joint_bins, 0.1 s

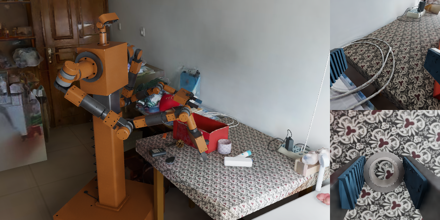R joints 144 -100 -89 -52 2 89 -27, 640 -125 40, 29 19 -94, 55 -83 0, 38. L joints -70 -87 106 -138 21 51 -17, 470 396 141, 93 1 -37, 1 -100 -2, 88. Camera 995 -1672 873, -33 88 -34, 94 35 0

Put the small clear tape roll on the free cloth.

128 128 128 129 128 128 128 93 128 128 128 128 128 128 128 255
